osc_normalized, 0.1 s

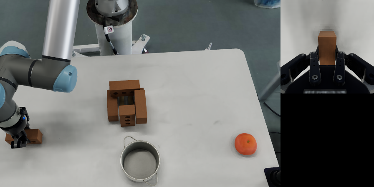R 690 22 44, 0 -1 -100, 89 45 0, 37. Camera 842 485 973, -43 -17 -88, -40 92 2

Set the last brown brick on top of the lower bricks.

[-0.015, 0.017, 0.024, 0.000, 0.001, 0.114, 1.00]
